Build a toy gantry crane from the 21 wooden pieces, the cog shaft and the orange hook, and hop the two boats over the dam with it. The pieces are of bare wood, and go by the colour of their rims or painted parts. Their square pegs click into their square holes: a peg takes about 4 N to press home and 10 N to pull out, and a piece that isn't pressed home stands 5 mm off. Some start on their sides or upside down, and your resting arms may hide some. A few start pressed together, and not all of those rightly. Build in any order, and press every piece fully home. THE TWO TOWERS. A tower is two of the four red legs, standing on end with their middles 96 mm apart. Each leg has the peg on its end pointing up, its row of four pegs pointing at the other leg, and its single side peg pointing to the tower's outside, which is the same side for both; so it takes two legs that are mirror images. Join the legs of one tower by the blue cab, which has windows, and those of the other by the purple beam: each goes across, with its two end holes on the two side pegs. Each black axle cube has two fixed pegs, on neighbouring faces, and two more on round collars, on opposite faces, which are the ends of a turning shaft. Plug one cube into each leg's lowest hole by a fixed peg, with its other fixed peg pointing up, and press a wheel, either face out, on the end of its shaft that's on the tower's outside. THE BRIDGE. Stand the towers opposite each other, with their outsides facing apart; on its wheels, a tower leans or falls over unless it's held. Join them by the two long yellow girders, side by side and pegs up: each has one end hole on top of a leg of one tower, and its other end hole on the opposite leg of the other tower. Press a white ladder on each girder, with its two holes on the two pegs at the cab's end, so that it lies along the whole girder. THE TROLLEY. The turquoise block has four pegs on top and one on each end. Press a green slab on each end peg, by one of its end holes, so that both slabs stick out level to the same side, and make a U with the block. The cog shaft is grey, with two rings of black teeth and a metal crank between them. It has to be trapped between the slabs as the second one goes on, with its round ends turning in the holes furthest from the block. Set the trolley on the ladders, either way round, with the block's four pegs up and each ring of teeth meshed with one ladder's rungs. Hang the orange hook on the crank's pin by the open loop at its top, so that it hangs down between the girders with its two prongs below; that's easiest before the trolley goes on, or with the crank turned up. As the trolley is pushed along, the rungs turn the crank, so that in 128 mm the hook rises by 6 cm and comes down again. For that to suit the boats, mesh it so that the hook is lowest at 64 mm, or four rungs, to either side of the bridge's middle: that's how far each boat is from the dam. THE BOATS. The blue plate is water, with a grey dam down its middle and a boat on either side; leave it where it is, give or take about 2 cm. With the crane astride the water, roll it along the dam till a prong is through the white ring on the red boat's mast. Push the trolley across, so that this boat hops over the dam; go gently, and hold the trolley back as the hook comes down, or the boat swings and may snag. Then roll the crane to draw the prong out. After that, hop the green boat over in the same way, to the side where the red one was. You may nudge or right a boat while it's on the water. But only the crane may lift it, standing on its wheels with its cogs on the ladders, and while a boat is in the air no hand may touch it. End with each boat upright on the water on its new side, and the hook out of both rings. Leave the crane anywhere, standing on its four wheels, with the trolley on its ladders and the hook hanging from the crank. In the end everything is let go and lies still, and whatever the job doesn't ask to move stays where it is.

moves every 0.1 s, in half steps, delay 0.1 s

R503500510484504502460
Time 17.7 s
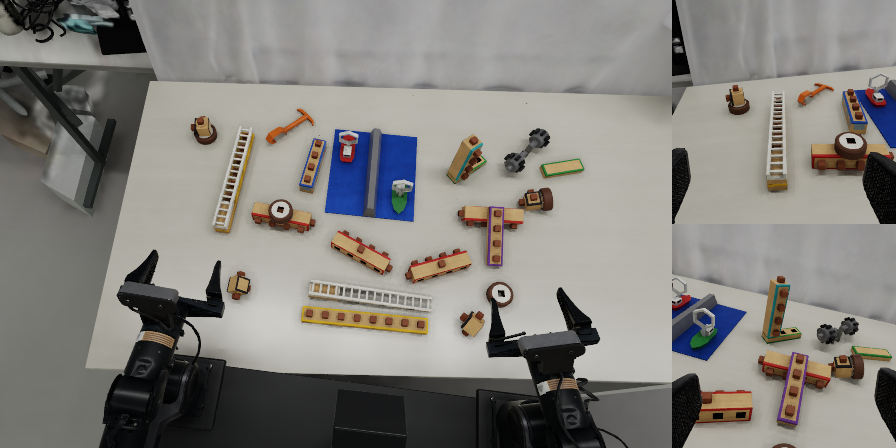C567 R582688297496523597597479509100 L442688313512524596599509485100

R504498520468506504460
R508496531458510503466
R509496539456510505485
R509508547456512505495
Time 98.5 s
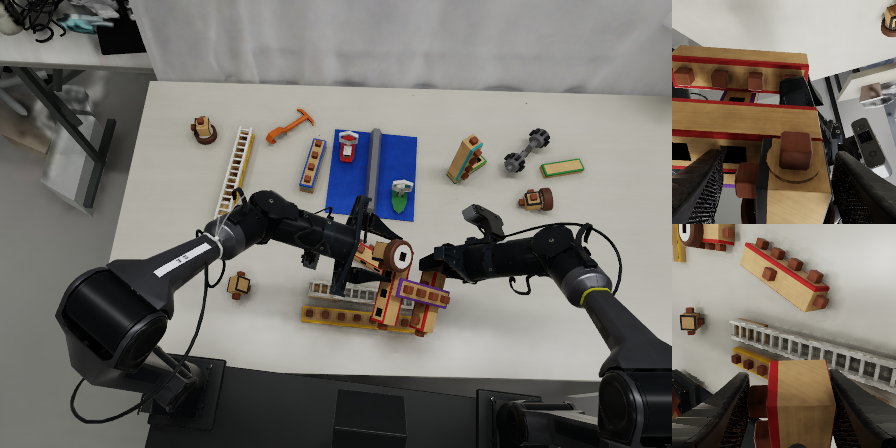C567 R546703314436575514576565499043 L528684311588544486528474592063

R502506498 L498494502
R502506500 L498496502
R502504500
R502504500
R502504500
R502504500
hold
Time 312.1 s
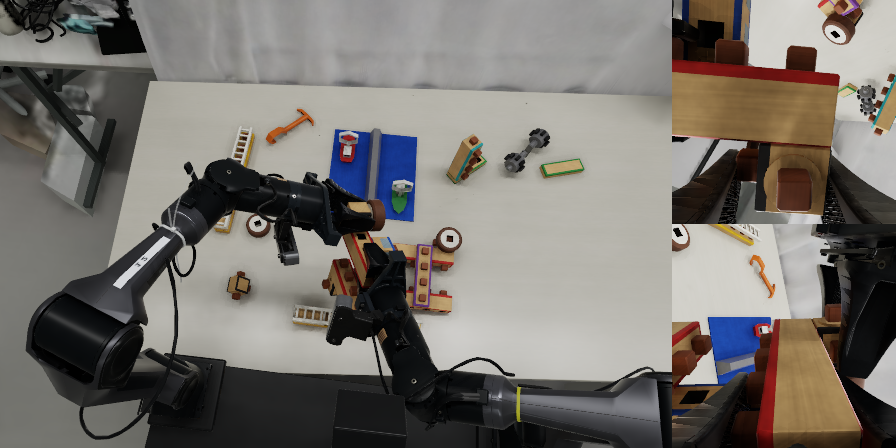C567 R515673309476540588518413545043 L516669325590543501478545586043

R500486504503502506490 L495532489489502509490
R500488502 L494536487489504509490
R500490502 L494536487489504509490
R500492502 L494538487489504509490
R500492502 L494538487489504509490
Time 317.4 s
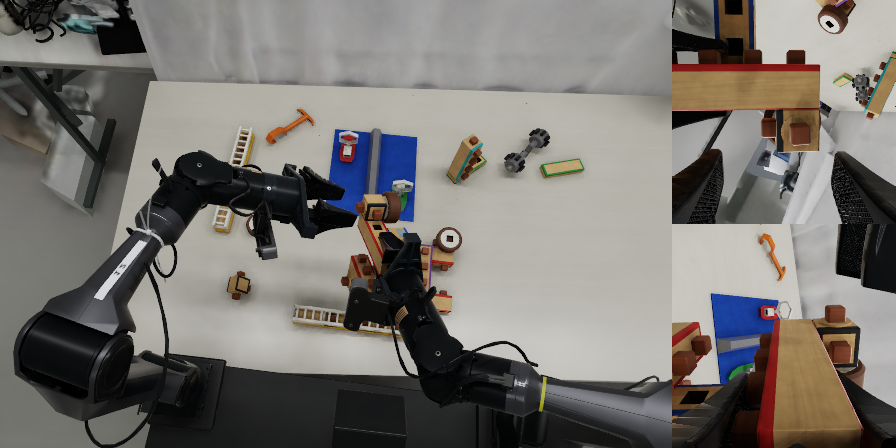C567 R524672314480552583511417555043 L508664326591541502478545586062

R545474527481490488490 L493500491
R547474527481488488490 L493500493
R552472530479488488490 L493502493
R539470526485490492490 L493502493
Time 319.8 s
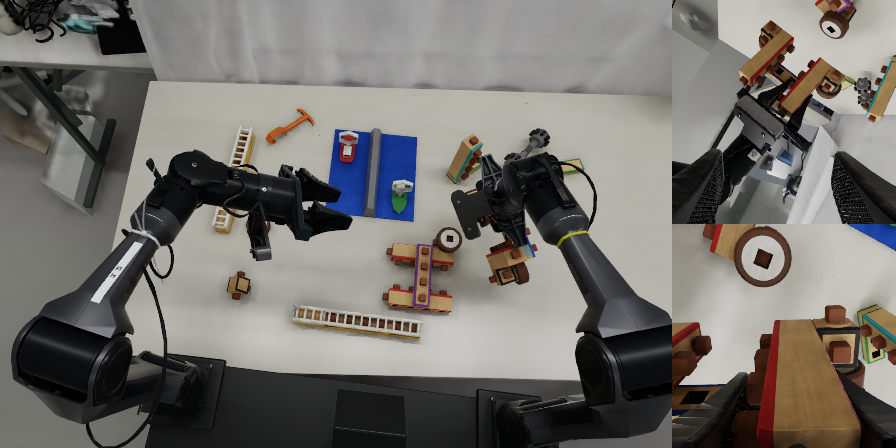C567 R577697340511597522468483593043 L507664324591542501478545587062

R544546535489494489490
R546548535488494487490
R546550533488494487490
R544546529489494489490
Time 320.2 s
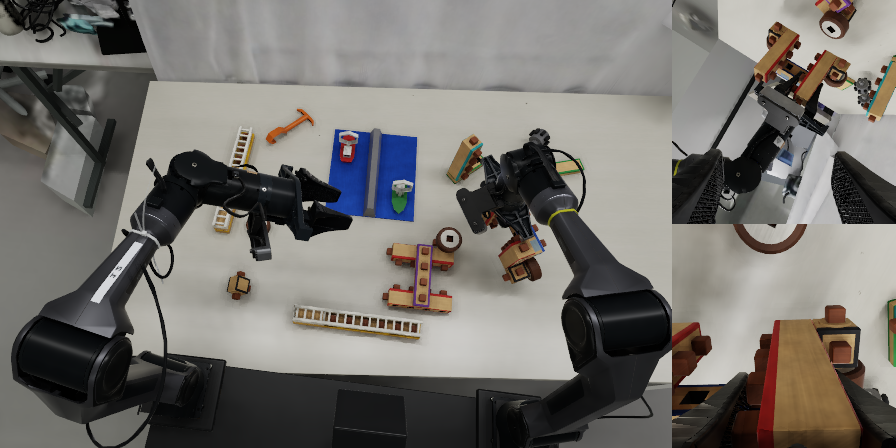C567 R584707345518597513465494593043 L507664324591542501478545587062

R533544522493494493490
R522538518495496494490
R516532514
R512526515500496498490
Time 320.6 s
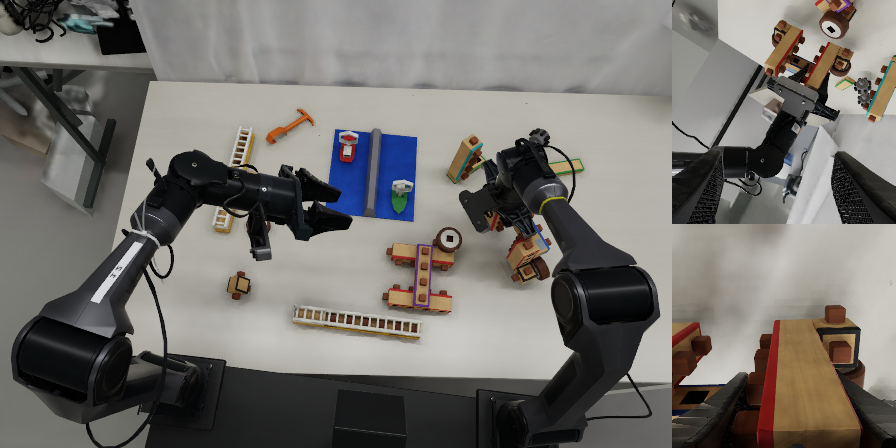C567 R588714346522597508463500593043 L507664324591542501478545587062

R509516511
R507512507
R505510506
R504512504
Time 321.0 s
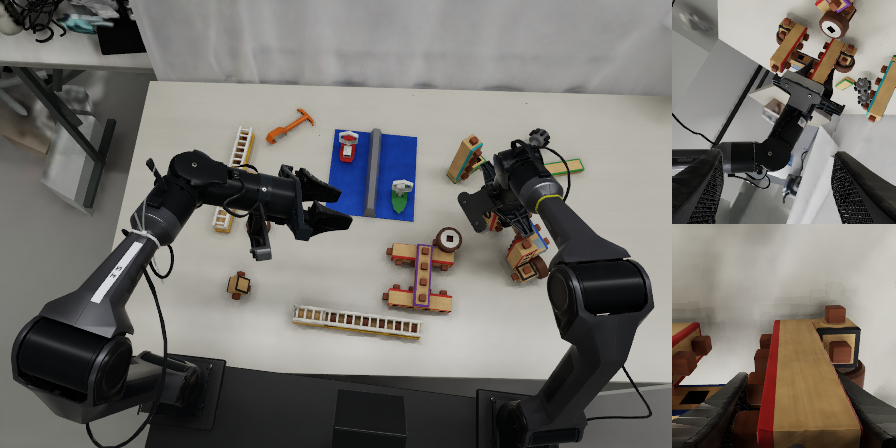C567 R589717348522597509462500592043 L507664324591542501478545587062

R504514502
R504514502
R504514502
R504512502
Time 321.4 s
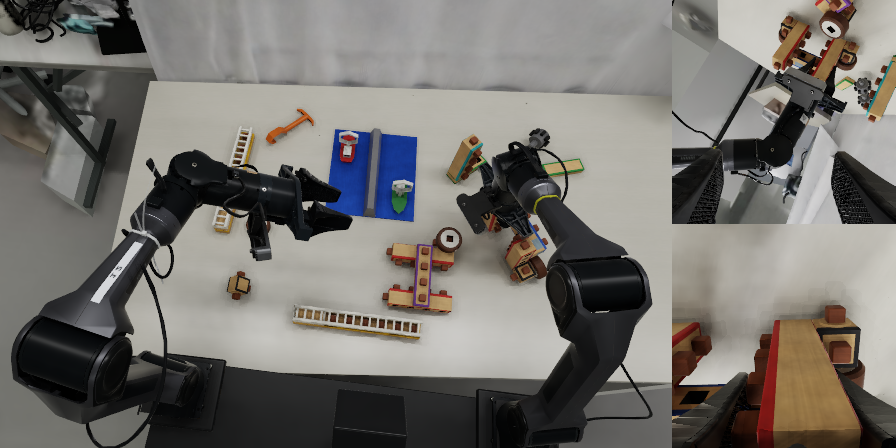C567 R589719348522597509461500592043 L507664324591542501478545587062

R504512500
R504508500
R504504500
R506506499500500500509
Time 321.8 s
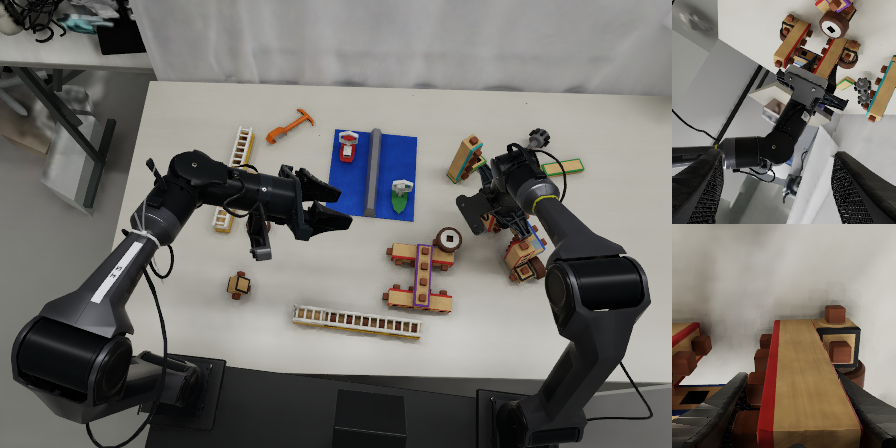C567 R589720348522597509461500592043 L507664324591542501478545587062

R506506497
R504506498500500500514
R504506498500500500513
R502504500500502502507
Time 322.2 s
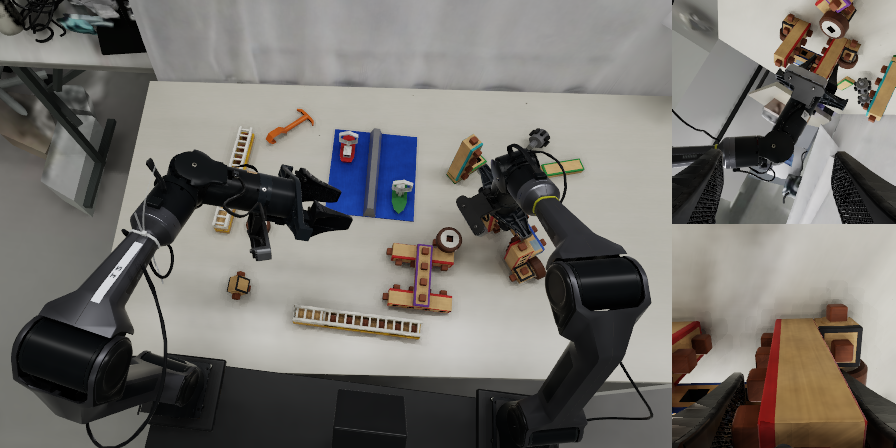C567 R590721348523597509461500592051 L507664324591542501478545587062

hold
hold
hold
hold
hold
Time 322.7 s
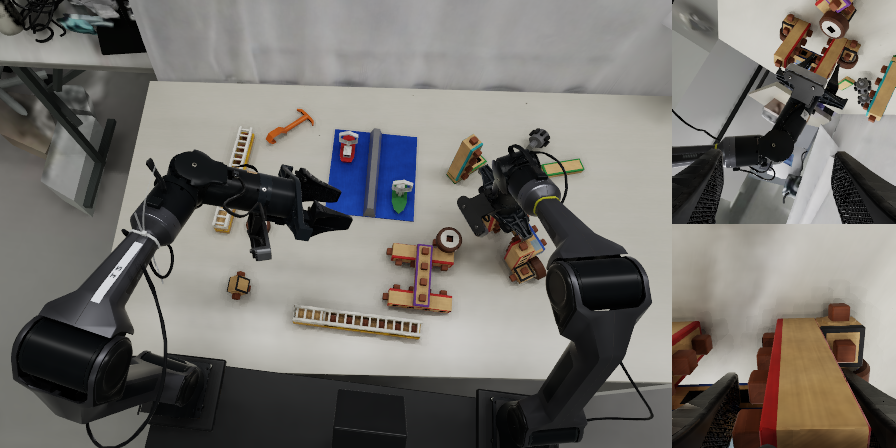C567 R590721348522597509461500592055 L507664324591542501478545587062

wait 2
R494478497
R489454495
R483432496504504504500
R477418497509508505500
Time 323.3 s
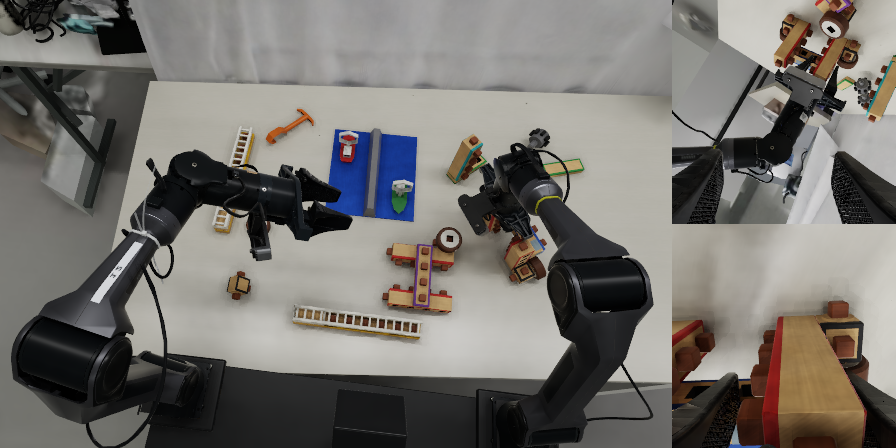C567 R590717348522597509463499593055 L507664324591542501478545587062

R475418497516516512496
R476422499520524518500
R476424499525528523500
R476426499525530525500
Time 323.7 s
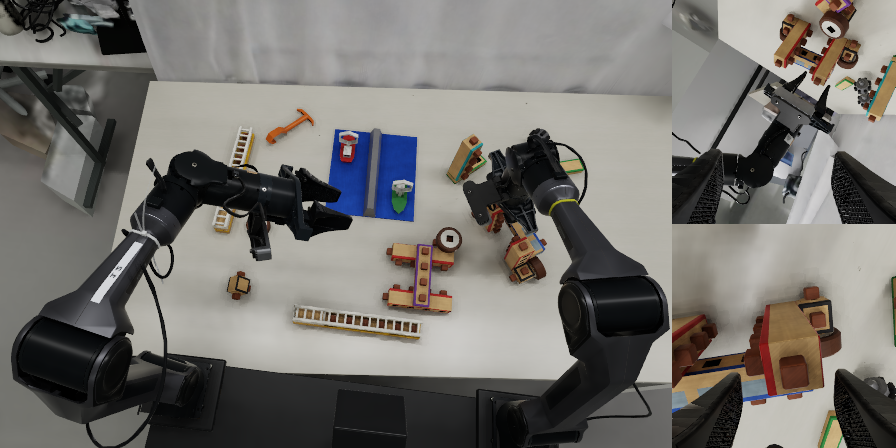C567 R586705348515597518474487596052 L507664324591542501478545587062

R480426498525532527500
R481430496525532527500
R481430496525532527500
R481428496525530529500
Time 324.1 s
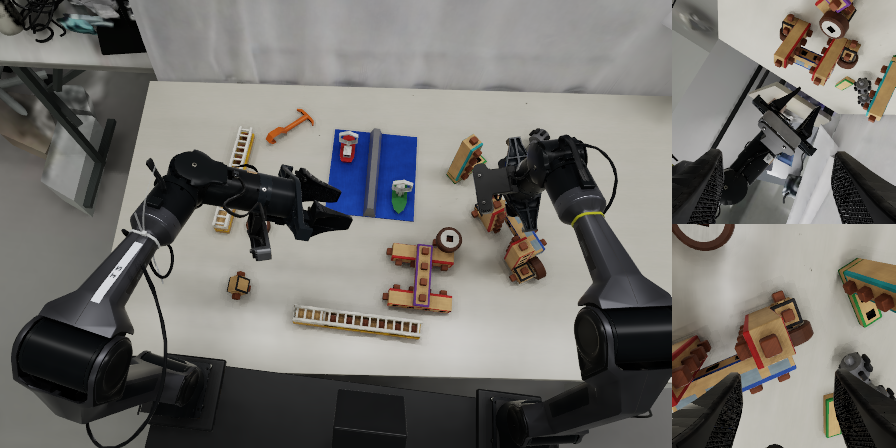C567 R584694348507596528492473596052 L507664324591542501478545587062

R481426494525530529500
R481426492525530529500
R482432498524530532500
R482438502522530532500
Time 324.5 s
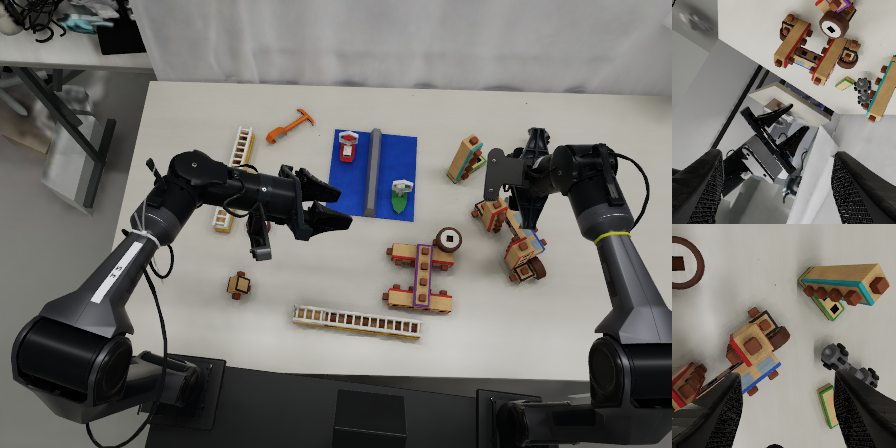C567 R582682347498591542516459590052 L507664324591542501478545587062

R482470522512532535500
R482496538504532536500
R484520556498532536500
R486536568494532535500
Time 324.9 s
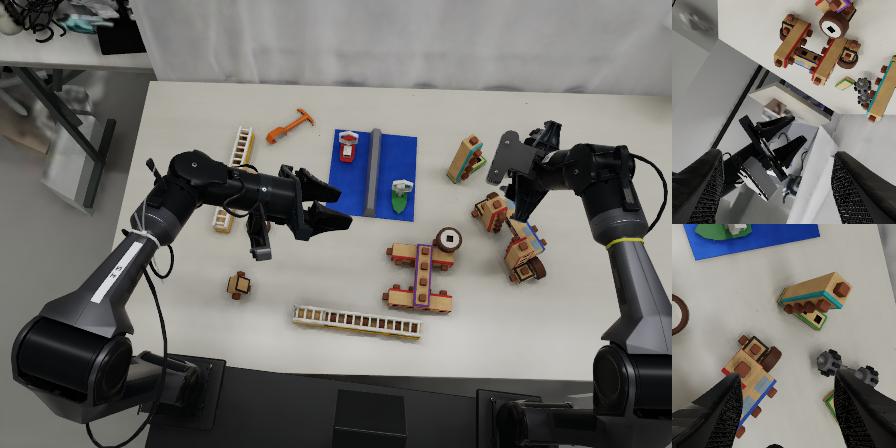C567 R580680352489588546539461583052 L507664324591542501478545587062

R488546570492534535500
R490548570492534533500
R492550567492534533500
R494550567492534533500
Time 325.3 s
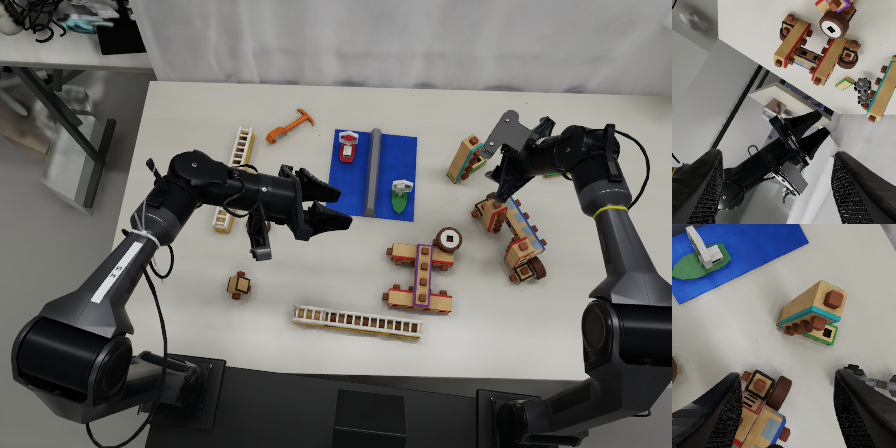C567 R579689361483589543558474577052 L507664324591542501478545587062

R495550561491532531500
R496544555493530527500
R497534545495524523500
R496526537498518516500
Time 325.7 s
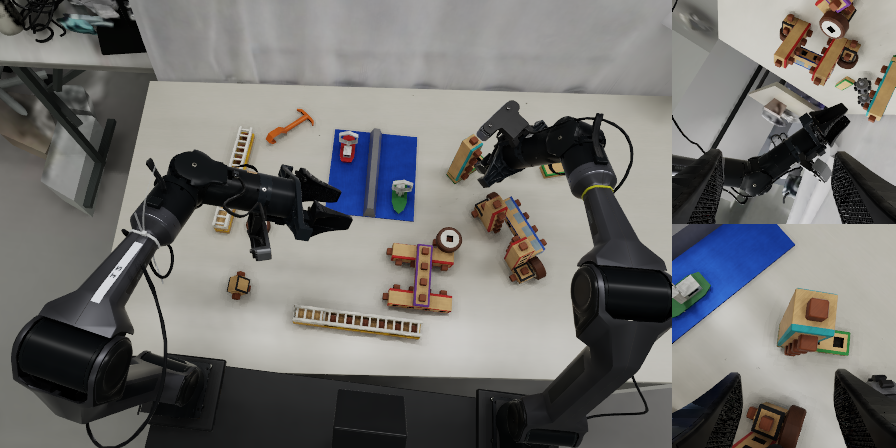C567 R579699370476588541574489567052 L507664324591542501478545587062

R493520529499514512500
R493516525501510510500
R493510523501508508500
R494508521501506506500
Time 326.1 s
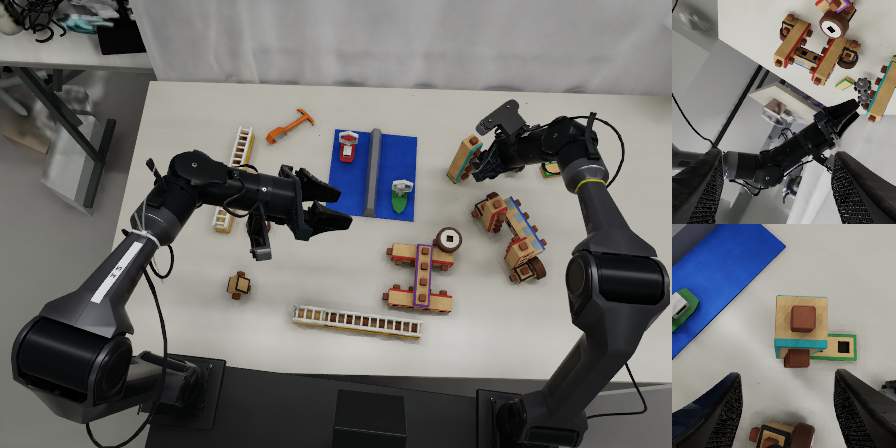C567 R579704373474588540579496561052 L507664324591542501478545587062

R496506519501506506500
R496506517503506506500
R496506517503506506500
R496504515502504504500
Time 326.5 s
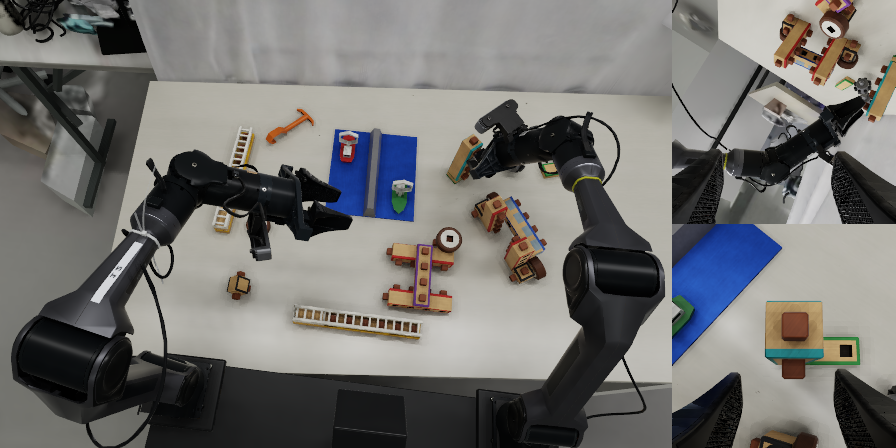C567 R579707375473587541581499558052 L507664324591542501478545587062

R495500511
R495494509
R495492509
R495492509
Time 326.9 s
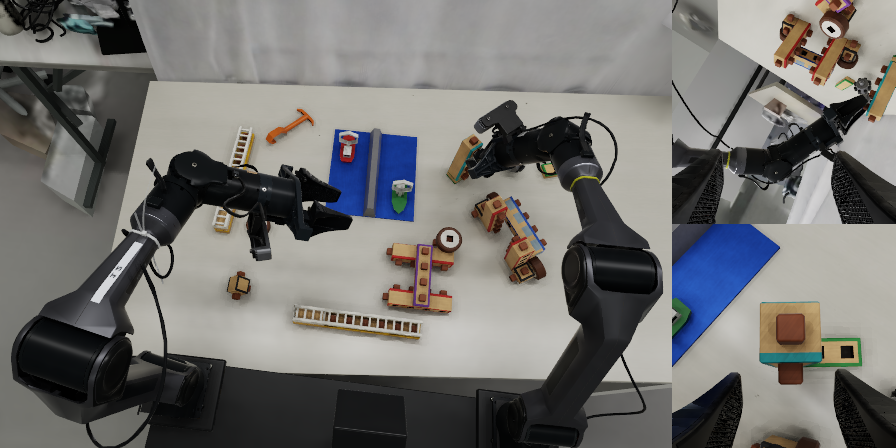C567 R579708376472587540582500557052 L507664324591542501478545587062

R495492509
R495492507
R494496505
R496498502
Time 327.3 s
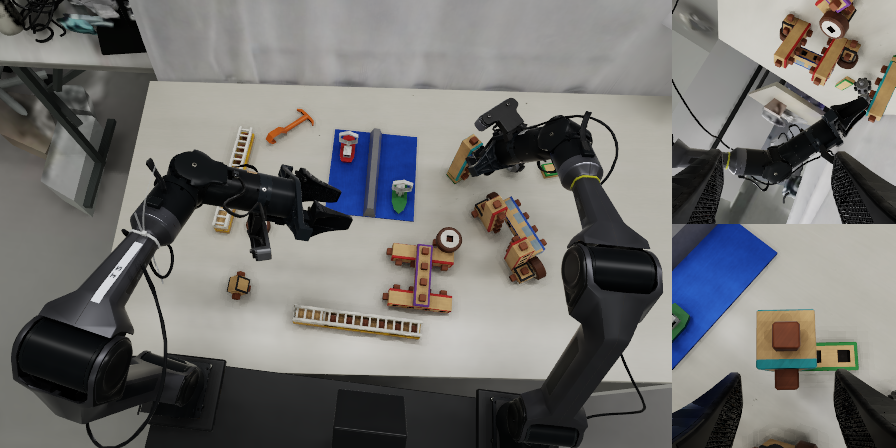C567 R579707377472587542582499557052 L507664324591542501478545587062

R496500500
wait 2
R493518507
R489530513
R486536516
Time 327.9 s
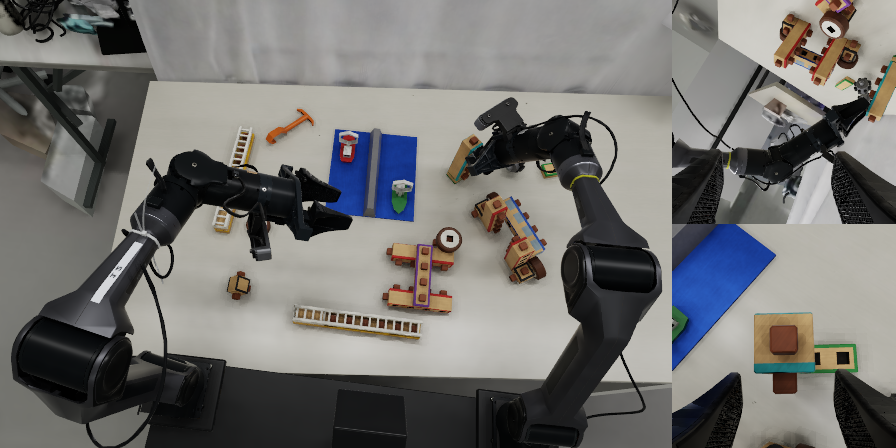C567 R578708377472587542583499556052 L507664324591542501478545587062

R489526511
R491520511
R493516511
R493514511
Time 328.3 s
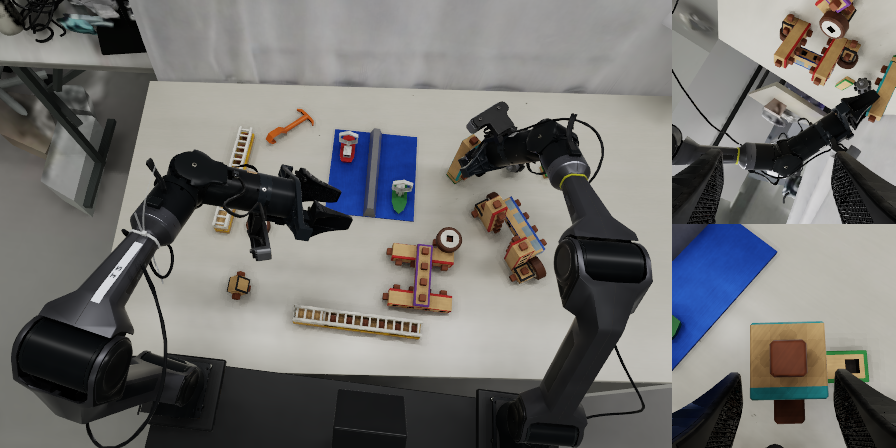C567 R576713380472587541583500556052 L507664324591542501478545587062

R493514509
R495510507
R497510506
R495510507
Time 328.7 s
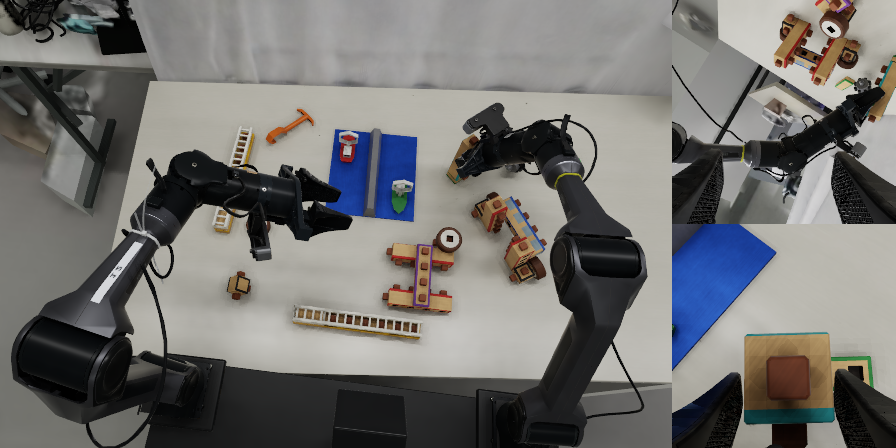C567 R576716381472587541583500556052 L507664324591542501478545587062

R494510505
R496506504
R496504502
hold
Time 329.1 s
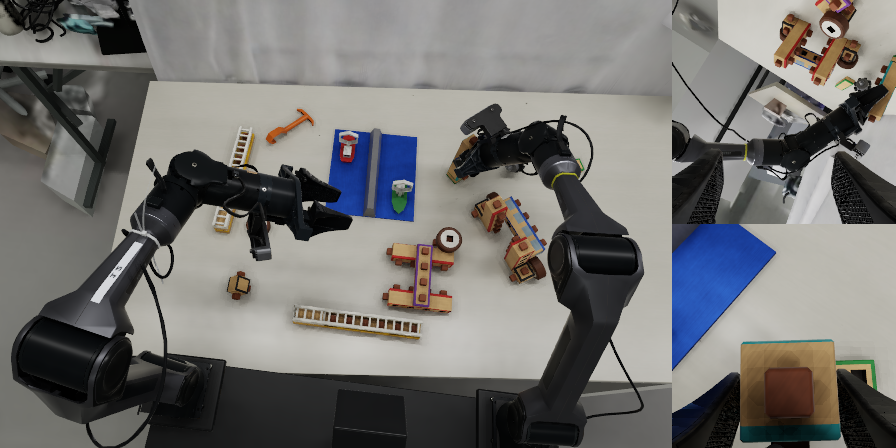C567 R575717381472587541583500556052 L507664324591542501478545587062

hold
R498500500500498500460
R500500500500498500460
R500500500500498500463
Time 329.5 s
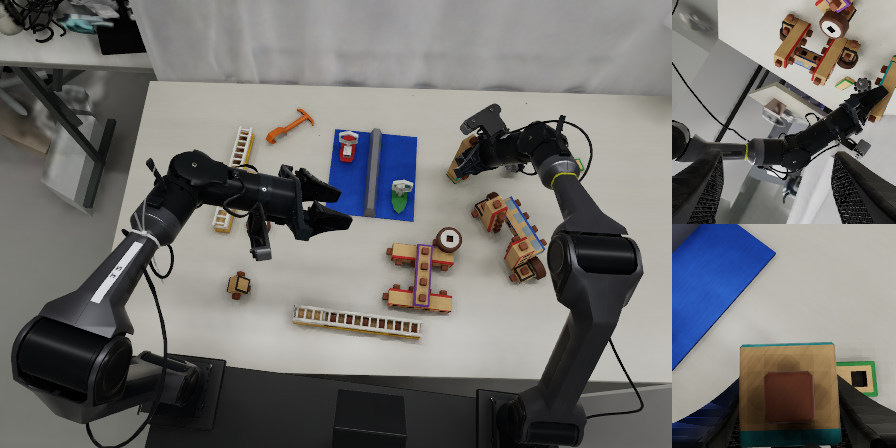C567 R575717382472587542583500556034 L507664324591542501478545587062

R500500500500498500469
R500500500500500500469
R500500498500500500469
hold
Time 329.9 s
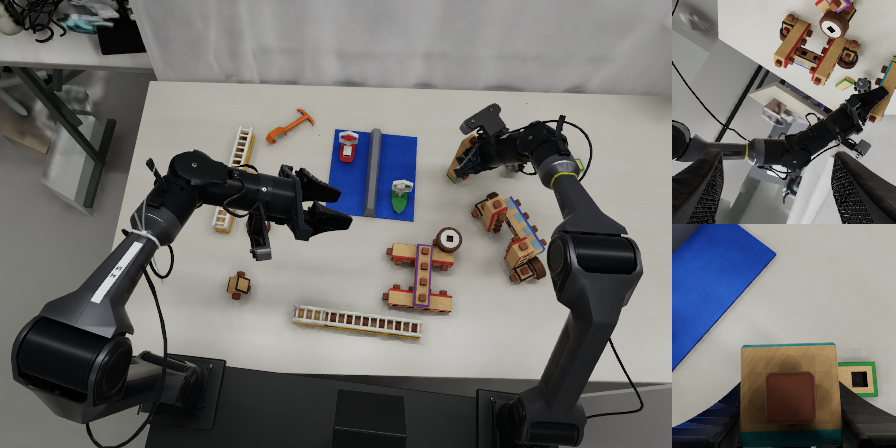C567 R575717382472587542583500556031 L507664324591542501478545587062

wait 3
R500488498 L492514501515504508500
R500474498 L482528502528508515500
R500464498 L476538503539512522500
R502452500 L470544503543514525500
R502456502 L468544506541516525500
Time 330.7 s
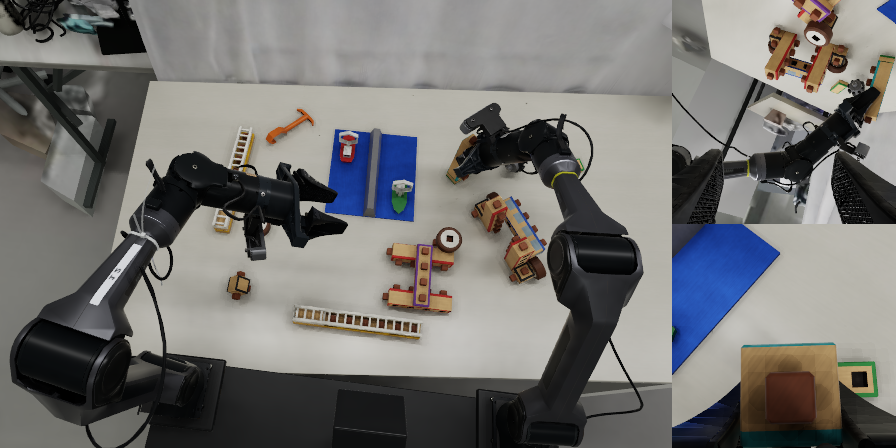C567 R574715381471587540582501557031 L504668325587550503481528594062

R502466502 L466544506541516525500
R502478502 L467542508541516525500
R504484502 L465540508541518525500
R504484502 L465538510541518525500
